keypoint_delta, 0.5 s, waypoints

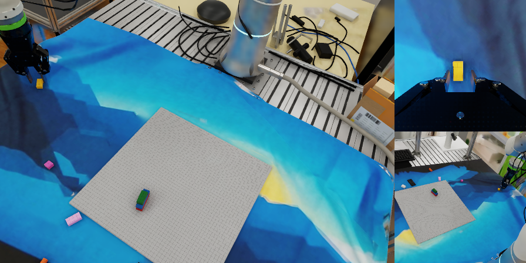R -429 662 672, 0 100 0, -98 0 -18, 33. Camera 689, 8 79 60, 99 -10 0

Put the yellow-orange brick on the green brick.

R501512499505499502496500500
